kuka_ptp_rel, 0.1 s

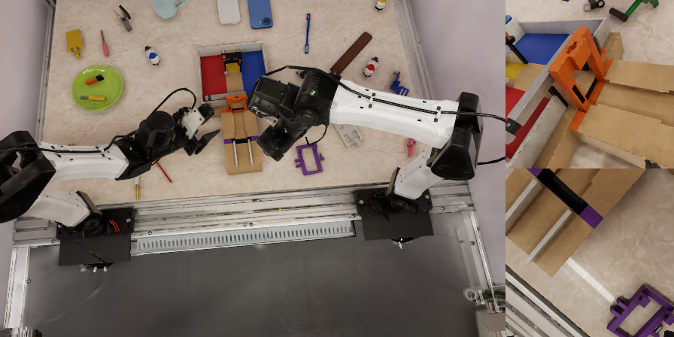R joints 65 94 83 -68 0 20, 146 -93 152, 8 18 -98, 70 -71 -8, 86. L joints -54 88 27 33 -2 11, 234 82 79, 53 -70 -48, -84 -51 -18, 65. Camera -143 -11 912, 28 -2 -96, -8 -100 0

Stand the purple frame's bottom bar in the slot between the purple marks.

R: PTP_REL {A1 1.86, A2 -2.52, A3 -3.73, A4 0.71, A5 2.28, A6 5.32}
R: GRIP(85.9)
L: GRIP(65.1)
